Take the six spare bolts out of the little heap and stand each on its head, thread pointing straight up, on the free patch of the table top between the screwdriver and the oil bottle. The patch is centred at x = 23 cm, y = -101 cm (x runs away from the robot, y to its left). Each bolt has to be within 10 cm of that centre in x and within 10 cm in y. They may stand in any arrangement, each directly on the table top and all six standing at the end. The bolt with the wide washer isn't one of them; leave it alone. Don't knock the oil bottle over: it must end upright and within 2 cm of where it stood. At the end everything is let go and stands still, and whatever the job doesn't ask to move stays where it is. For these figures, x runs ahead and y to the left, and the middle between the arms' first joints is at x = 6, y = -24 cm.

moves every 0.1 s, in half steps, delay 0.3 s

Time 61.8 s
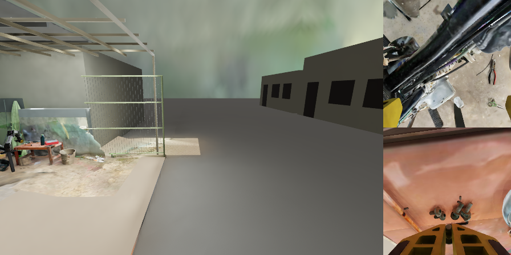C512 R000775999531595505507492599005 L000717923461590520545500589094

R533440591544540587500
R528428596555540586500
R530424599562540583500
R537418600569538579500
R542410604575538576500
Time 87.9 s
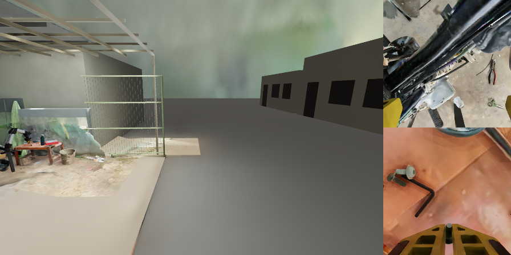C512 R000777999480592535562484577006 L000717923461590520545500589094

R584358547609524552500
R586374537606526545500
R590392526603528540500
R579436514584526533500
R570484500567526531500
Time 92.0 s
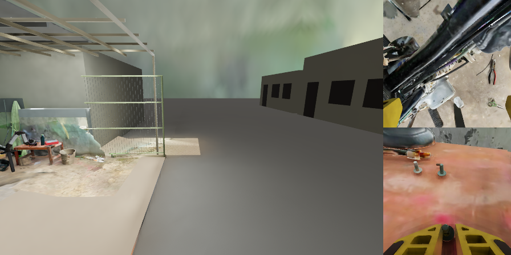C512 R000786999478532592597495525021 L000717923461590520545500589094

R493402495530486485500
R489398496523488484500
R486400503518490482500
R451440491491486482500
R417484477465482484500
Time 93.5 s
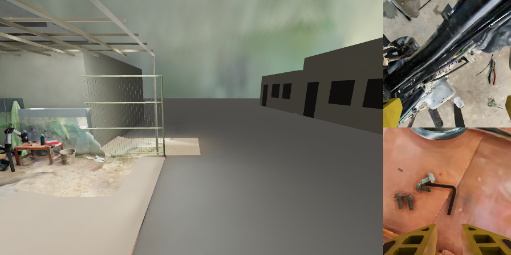C512 R000776999478587543583493556021 L000717923461590520545500589094

R481514521500496509500
R482498527508496512500
R481482534513496513500
R479478538516496514500
R479478538516496514500
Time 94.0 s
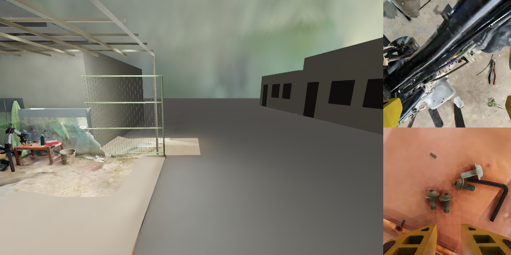C512 R000784999483595527580498559021 L000717923461590520545500589094

R477478539516496514500
R477478539516496514500
R479478538516496514500
R479478538516496514500
R479478538516496514500
R479478538516496514500
R477478539516496514500
R479478538516496514500
R481482532514496511500
R484486526512496510500
R485486523509496509500
R487488522509496509500
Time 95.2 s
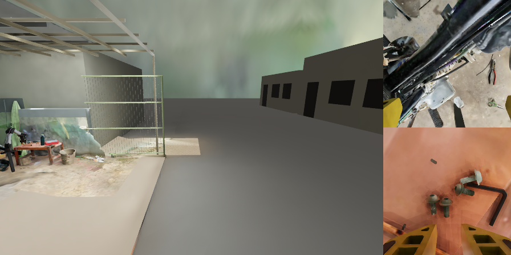C512 R000783999481594529580498560021 L000717923461590520545500589094

R487488522509496509500
R486490521509496509500
R488490520509496509500
R488490520509496509500
R488490520509496509500
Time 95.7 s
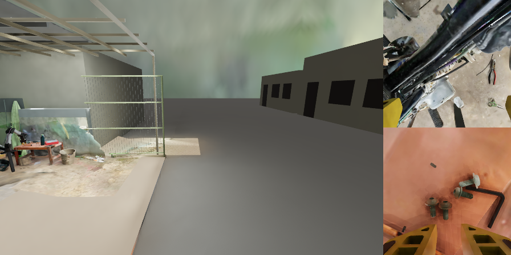C512 R000783999480593530580498560021 L000717923461590520545500589094

R488490520509496509500
R488490520509496509500
R488492517508498507500
R491494513506498504500
R495496507
R496498504
R497498504
R496498502
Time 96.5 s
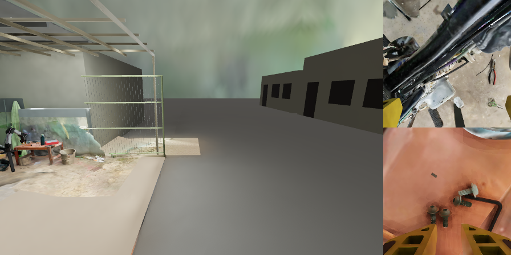C512 R000782999477592533580498560021 L000717923461590520545500589094

R496498502
R496498502
R496500502
R496498502
R496500502
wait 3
R497510499498498501495
R496520497496498500495
R497528495493498499500
R499532494493500499500
R501532493492500497500
R503530492492500497500
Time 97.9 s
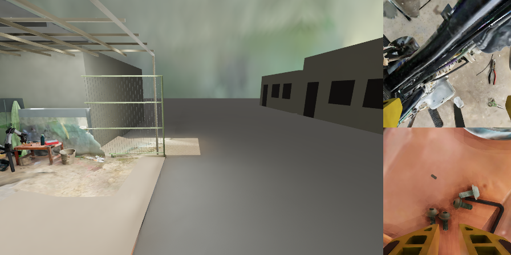C512 R000784999477592531580500560017 L000717923461590520545500589094

R504532489490500498500
R504532489490500498500
R503516492495500498500
R501498493500500500500
R502498490
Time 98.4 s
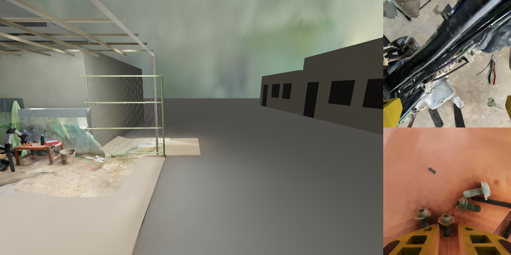C512 R000788999477593529580501560017 L000717923461590520545500589094

R502500490
R501500488
R501500488
R503500487
R503500487
R503500487
R503500487
R501500488
R503500487
R503500487
R501500488
R501500488
R501504493497500499495
R501508497497500499495
R501508497497500499494
R501506497497500499495
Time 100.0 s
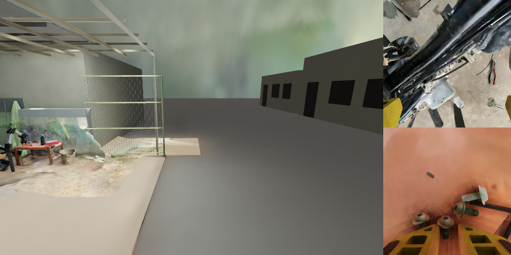C512 R000788999477593529580501560015 L000717923461590520545500589094

R501504497498500501495
R499502498500500500495
R499502498500500500495
hold
hold
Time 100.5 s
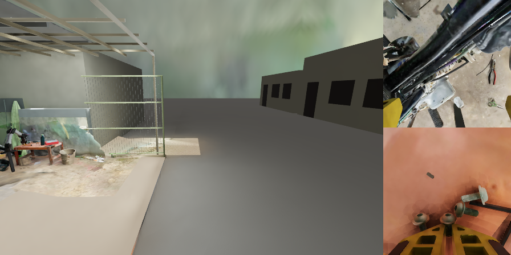C512 R000788999477593529580501560005 L000717923461590520545500589094

R500502496
R500502496497500499506
R500502496
R502502495
R500502496
R500502496
R500502496
R500502496
R500502496
R503502496
R500458509512500501500
R497412524526498503500
R490400525526488503500
R486400521526478503500
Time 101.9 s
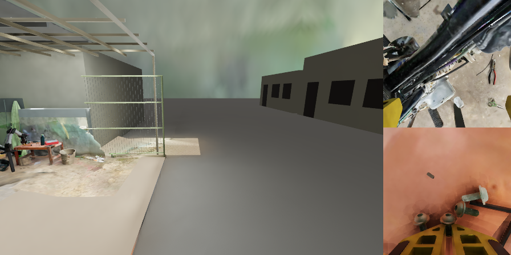C512 R000788999477593529580501560005 L000717923461590520545500589094

R477454507509452500500
R468502494495430498500
R454514494491406496500
R446520491488394495500
R449520497489400496500
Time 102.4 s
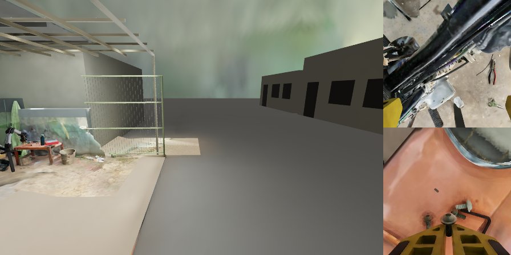C512 R000776999470589534568495573005 L000717923461590520545500589094

R453518501490412498500
R464524496489440501500
R473530487489464501500
R484530477487482502500
R488528481487490502500
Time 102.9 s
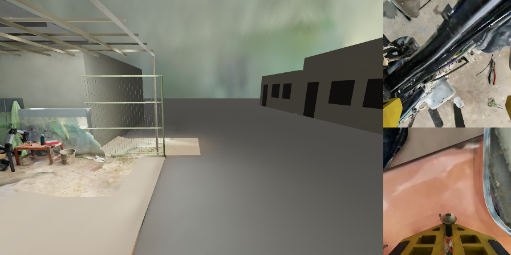C512 R000781999461591512521496598005 L000717923461590520545500589094

R491528487489494501500
R491528487489496501500
R495520491494498501500
R500512496497500499500
R501506497
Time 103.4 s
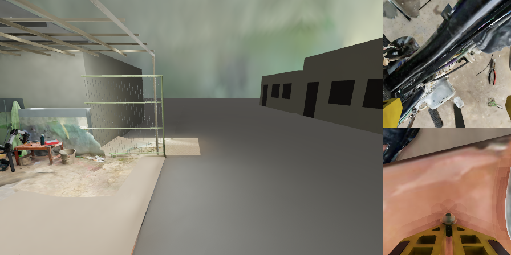C512 R000786999461592505517501599005 L000717923461590520545500589094

R500506496
R500506496
R499506494
R501506493
R501506493
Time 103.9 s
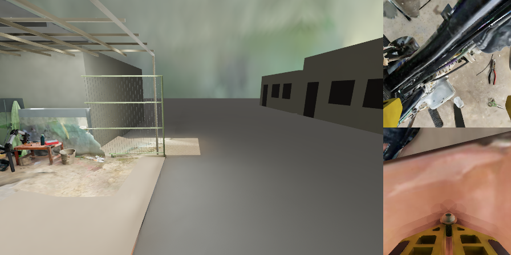C512 R000787999461592505517501599005 L000717923461590520545500589094

R501506493
R501506493
R501506493
R501506493
R499506494
R499506494
R500504496
R500504496
R501504497
R501504497
R501504497
R501504497
R501504497
R500504496
R499504498
R499504498
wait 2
R499484503503500501518
R498468505508500503518
R498432514517502503510
R497400521525502505500
R501394529528514502500
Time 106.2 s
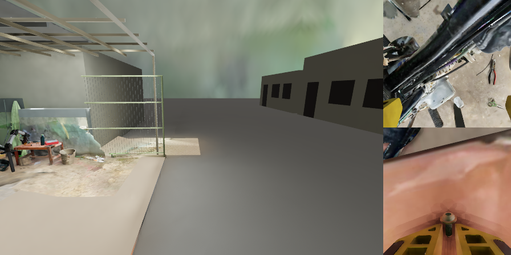C512 R000788999461592504517502599022 L000717923461590520545500589094

R503404532526528498500
R510438524512562492500
R513466516501592488500
R512476505490620485500
R511470504485638483500
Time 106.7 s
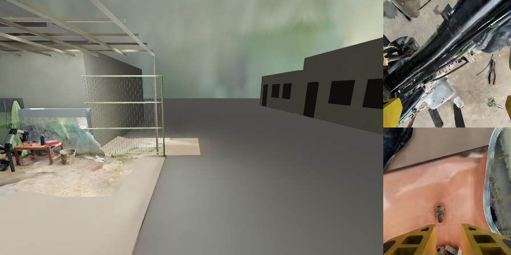C512 R000777999464592516527494596022 L000717923461590520545500589094

R513476498479644481500
R514486488472646480500
R512492485463646485500
R512504476458646488500
R511500472453646497500
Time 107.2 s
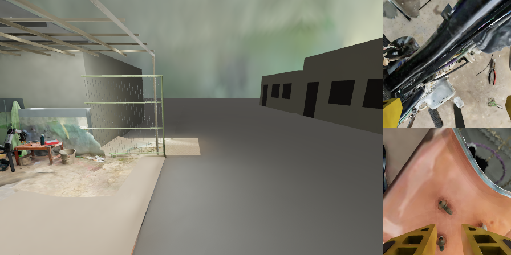C512 R000777999489598518584499554022 L000717923461590520545500589094

R508490471453646504500
R499484485455644514500
R492484493459644521500
R494470510470642533500
R493454522479640542500
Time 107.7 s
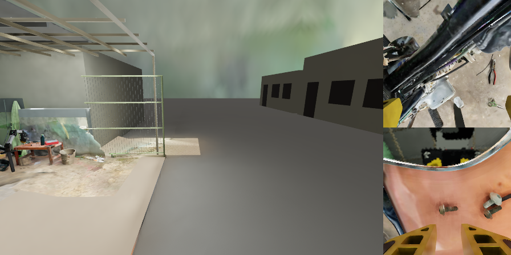C512 R000779999495600498596504473022 L000717923461590520545500589094

R491454531487638549500
R489454544493636553500
R489444544502630553500
R491438549511622553500
R496444536514594540500
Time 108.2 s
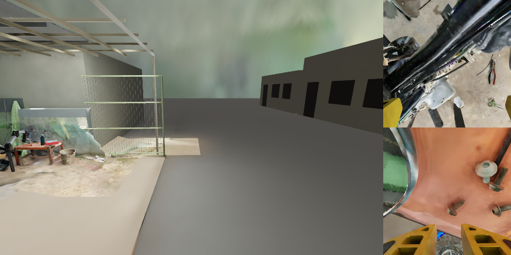C512 R000781999470595492541506409022 L000717923461590520545500589094

R497450530514570529500
R499486525508540516500
R503522510496520506500
R503514510499508503500
R504504512502504499500
